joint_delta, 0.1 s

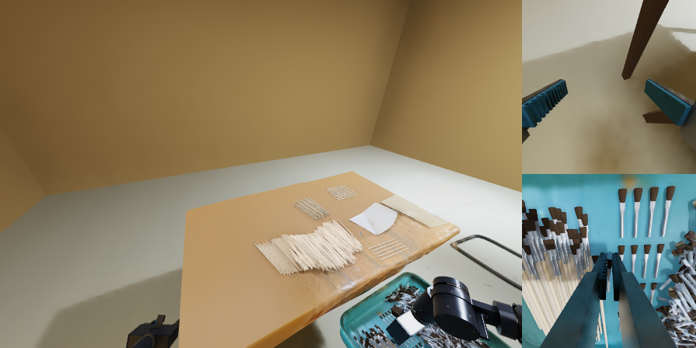R joints 144 -37 5 101 61 -67 -149, 433 -464 -215, 8 4 -100, 36 -93 -1, 6. L joints -100 -104 68 -36 40 -6 -13, 578 416 -420, 74 -1 -67, -2 -100 -1, 92. Torso joints 379. Base. Camera 141 -1 542, 90 0 -44, 0 -100 0

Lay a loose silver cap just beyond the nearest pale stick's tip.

R499503500502500502496496 B500500500
